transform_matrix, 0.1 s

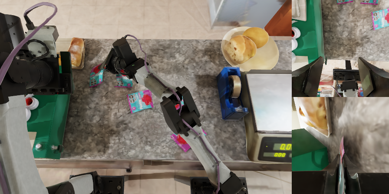R 502 254 42, 42 75 -52, -2 -56 -83, 5. L 276 282 331, 50 2 -86, 1 -100 -2, 65. Camera 60 40 800, 36 1 -93, 1 -100 -1
right matrix: 0.908 -0.024 0.417 0.502 -0.358 -0.562 0.746 0.254 0.216 -0.827 -0.519 0.042; gripper: 0.005
left matrix: 0.864 0.012 0.504 0.276 0.000 -1.000 0.024 0.282 0.504 -0.021 -0.863 0.331; gripper: 0.065

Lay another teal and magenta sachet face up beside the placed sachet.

right matrix: 0.905 -0.011 0.426 0.504 -0.360 -0.555 0.750 0.254 0.228 -0.832 -0.506 0.041; gripper: 0.022
left matrix: 0.864 0.011 0.503 0.275 -0.001 -1.000 0.024 0.282 0.503 -0.021 -0.864 0.331; gripper: 0.066
